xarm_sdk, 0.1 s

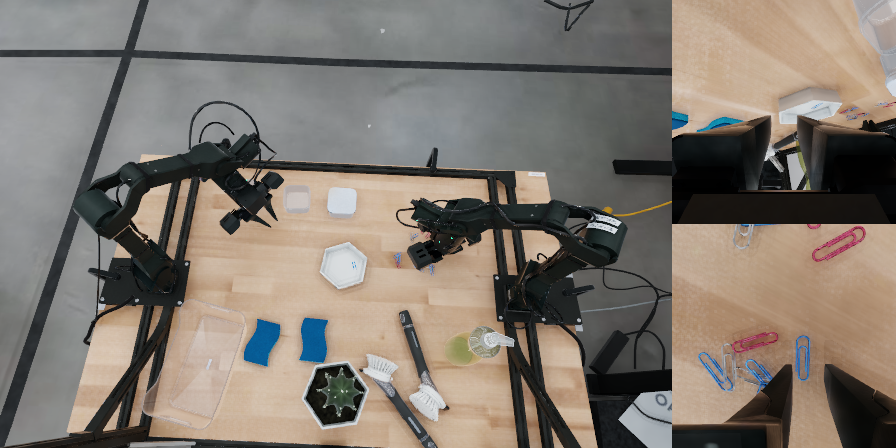R 109 -256 29, 0 0 -100, 47 -88 0, 17. L 152 186 101, -37 -60 -71, 76 -64 15, 19. Camera -253 18 1052, 39 0 -92, 5 -100 2
right.set_servo_cartesian([108.8, -256.4, 28.5, -179.8, 0.2, 27.8])
right.set_gripper_position(179)
left.set_servo_cartesian([151.6, 186.4, 100.5, 167.8, 43.7, 41.4])
left.set_gripper_position(207)

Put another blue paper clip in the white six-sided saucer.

right.set_servo_cartesian([109.3, -254.9, 12.5, -179.8, 0.2, 27.8])
right.set_gripper_position(181)
left.set_servo_cartesian([151.7, 186.4, 100.4, 167.8, 43.8, 41.4])
left.set_gripper_position(217)
